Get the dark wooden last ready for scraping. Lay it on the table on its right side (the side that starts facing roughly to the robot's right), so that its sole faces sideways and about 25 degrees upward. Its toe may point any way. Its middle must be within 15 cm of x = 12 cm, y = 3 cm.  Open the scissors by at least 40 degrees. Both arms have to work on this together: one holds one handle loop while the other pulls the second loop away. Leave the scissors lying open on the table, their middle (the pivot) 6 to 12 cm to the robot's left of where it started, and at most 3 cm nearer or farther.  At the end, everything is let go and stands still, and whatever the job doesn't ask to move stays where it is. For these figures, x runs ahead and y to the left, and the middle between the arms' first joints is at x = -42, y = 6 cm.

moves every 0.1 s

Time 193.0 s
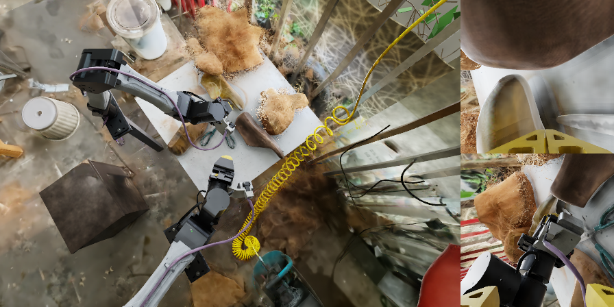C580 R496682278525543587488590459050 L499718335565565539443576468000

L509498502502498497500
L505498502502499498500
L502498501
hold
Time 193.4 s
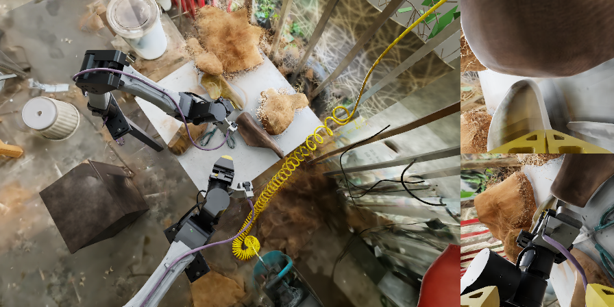C580 R496682278525543587488590459050 L501717336566563541446578468000

hold
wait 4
L501501500
L502501501
L504501503
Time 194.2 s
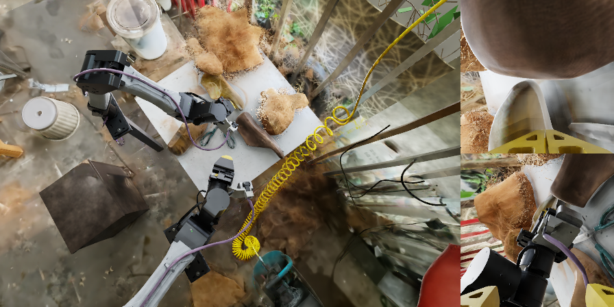C580 R496682278525543587488590459050 L502717336566563542446578469000

L505501504
L507501506
L507501507
L507501507
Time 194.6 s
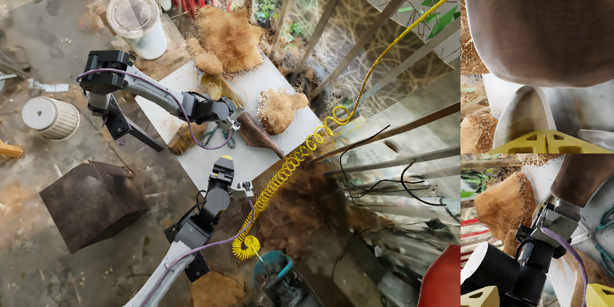C580 R496682278525543587488590459050 L504717337566562542446578469000

L506501507
L505501506
L504502505
L502502504
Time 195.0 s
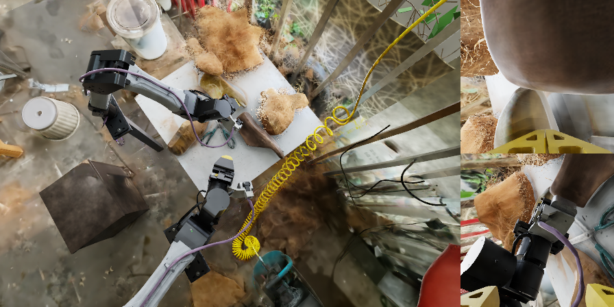C580 R496682278525543587488590459050 L506717338566562542446579469000

L500502503
L499502502
L499502502
L499502502
L499502502
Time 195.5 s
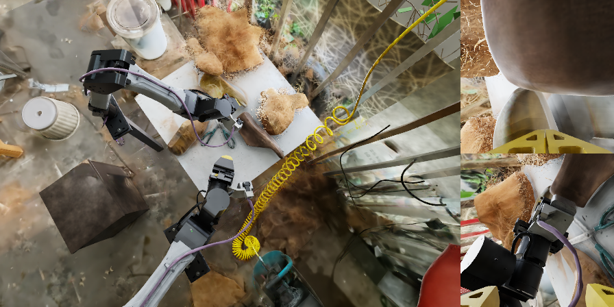C580 R496682278525543587488590459050 L506717339566562542446578469000

L499502502
hold
hold
hold
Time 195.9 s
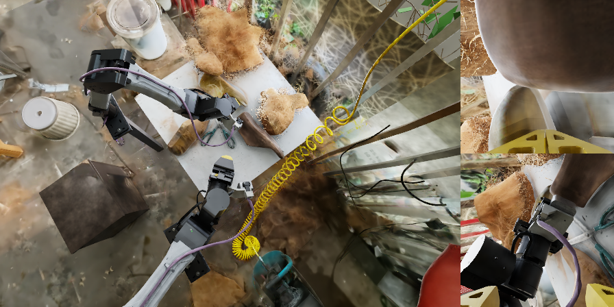C580 R496682278525543587488590459050 L506718339566563541445578469000

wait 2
L498498498
L495496496
L489488494500500500514
L484480491500500500506
L477465490500500499508
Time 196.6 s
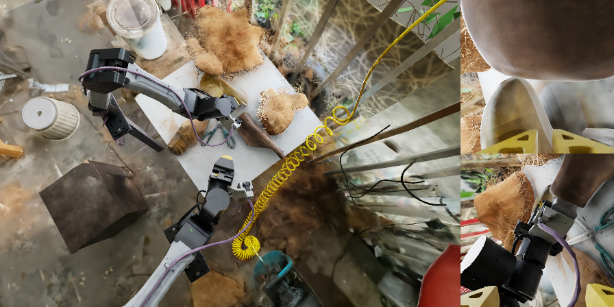C580 R496682278525543587488590459050 L504717339564565541443576469008

L473450492
L468443495499499498515
L463444500499499499511
L453455508498501504515
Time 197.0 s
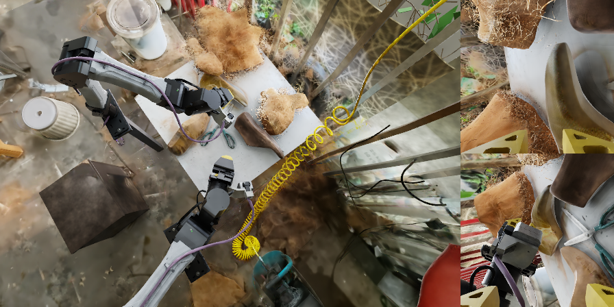C580 R496682278525543587488590459050 L497699338567562540446578468023

L444465514498503507510
L444476515497504509515
L447483517497505510510
L453488513497506510505
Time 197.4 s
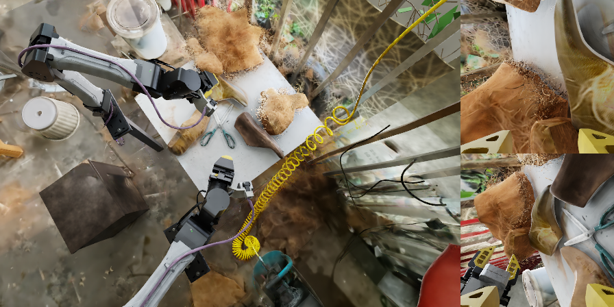C580 R496682278525543587488590459050 L483687344565566538443575467039

L453490510497507510510
L453490509497507510510
L454489509497507509505
L458490507497507508509
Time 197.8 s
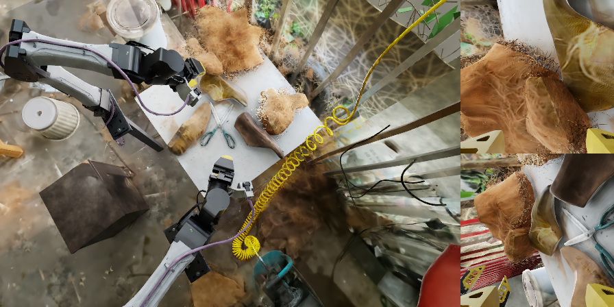C580 R496682278525543587488590459050 L471680350562570534437571468051

L462494505497506508509
L468497502497506508505
L473498500497506507500
L478496499498505505500
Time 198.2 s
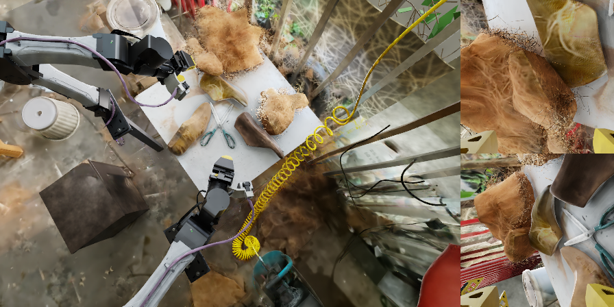C580 R496682278525543587488590459050 L463679352558576530431565468057

L483493498498504502500
L486491498498504500500
L488490499498503500500
L489489499499503499500
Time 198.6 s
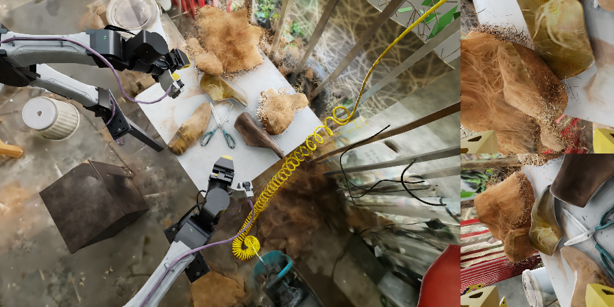C580 R496682278525543587488590459050 L459679353556578528429563468057

L490489498499503499500
L490489498499503499500
L492491498
L495492497
